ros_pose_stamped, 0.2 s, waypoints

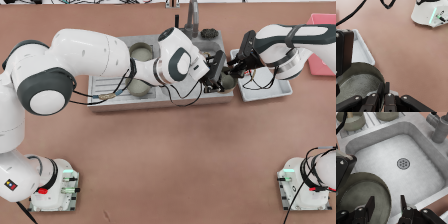R 435 -225 186, 21 56 -80, 93 -36 -1, 47. L 337 -187 180, -22 -66 -72, -93 37 -6, 7. Camera -99 33 1037, 36 1 -93, 0 -100 -1
right_pose: {position: {x: 0.4352, y: -0.2246, z: 0.1857}, orientation: {x: -0.785, y: -0.535, z: -0.257, w: 0.180}}
right_gripper: {position: 0.0473}
left_pose: {position: {x: 0.3374, y: -0.1868, z: 0.1797}, orientation: {x: 0.510, y: -0.774, z: 0.233, w: 0.295}}
left_gripper: {position: 0.0072}

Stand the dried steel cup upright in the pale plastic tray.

right_pose: {position: {x: 0.4383, y: -0.2251, z: 0.1758}, orientation: {x: -0.788, y: -0.528, z: -0.262, w: 0.177}}
right_gripper: {position: 0.0470}
left_pose: {position: {x: 0.3378, y: -0.1873, z: 0.1799}, orientation: {x: 0.506, y: -0.773, z: 0.234, w: 0.302}}
left_gripper: {position: 0.0000}
